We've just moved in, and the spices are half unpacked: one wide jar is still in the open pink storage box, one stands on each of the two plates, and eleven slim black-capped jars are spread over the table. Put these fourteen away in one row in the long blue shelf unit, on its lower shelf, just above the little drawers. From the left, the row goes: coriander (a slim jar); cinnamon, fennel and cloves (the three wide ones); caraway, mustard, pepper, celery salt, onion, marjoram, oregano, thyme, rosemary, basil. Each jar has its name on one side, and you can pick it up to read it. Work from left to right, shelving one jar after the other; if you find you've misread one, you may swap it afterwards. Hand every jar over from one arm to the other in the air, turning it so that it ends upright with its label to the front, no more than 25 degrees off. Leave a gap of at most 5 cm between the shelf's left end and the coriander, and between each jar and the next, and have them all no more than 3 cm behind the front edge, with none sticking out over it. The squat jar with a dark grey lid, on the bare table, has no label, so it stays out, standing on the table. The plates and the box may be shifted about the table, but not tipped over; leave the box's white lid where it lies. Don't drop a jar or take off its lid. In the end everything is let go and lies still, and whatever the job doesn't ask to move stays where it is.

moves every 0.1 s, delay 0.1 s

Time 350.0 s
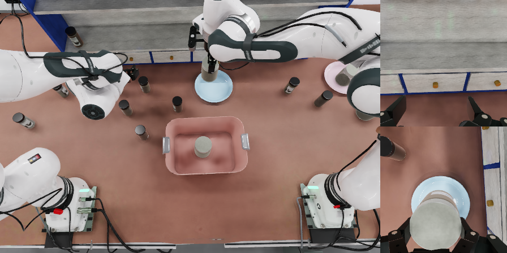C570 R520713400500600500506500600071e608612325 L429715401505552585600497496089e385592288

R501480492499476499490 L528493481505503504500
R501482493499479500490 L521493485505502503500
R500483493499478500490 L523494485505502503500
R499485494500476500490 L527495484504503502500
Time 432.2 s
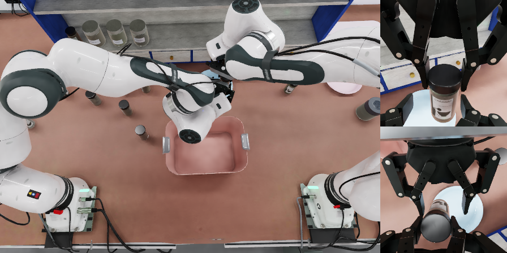C570 R534705380499600500410499544046e615596300 L531712382536545582592499460072e408618324

L512512504499504502500
L509510503
L505506502499501500460
L502501501500500500460
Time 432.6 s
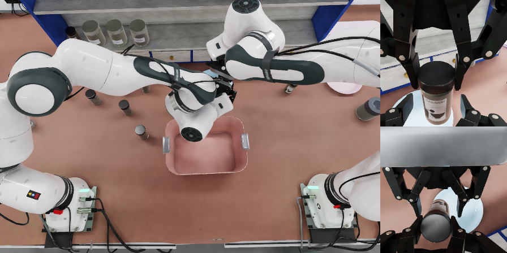C570 R534705380499600500410499544046e615596300 L534716383538546580591500458071e409621325

L500498499500500500460
L499496498501500500460
L498495498501500500460
L498495498501500500460
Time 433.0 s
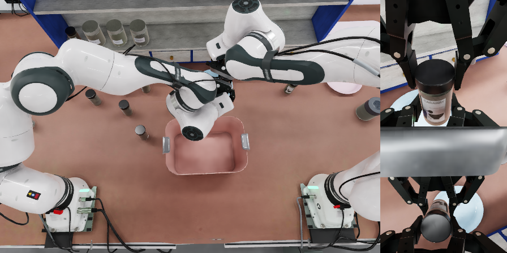C570 R534705380500600500410499544046e615596300 L534717384538546580591500458043e409622326

L498495498501500500460
L498495498
L498495498
L498495498
L498496498
R500500500500500500517 L498496498
R500501500500500500517 L498496498
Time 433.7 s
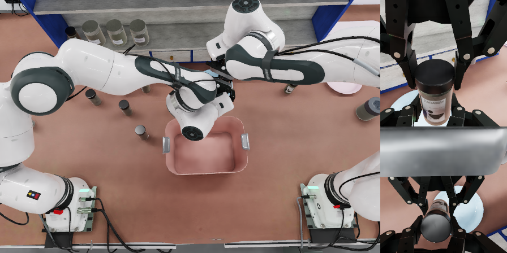C570 R534705380500600500410500544046e615596300 L534716384538546580591500458043e409622326

R500501500500500500517 L498496498
R500501500500500500515 L498497498
L496501500
L495505502
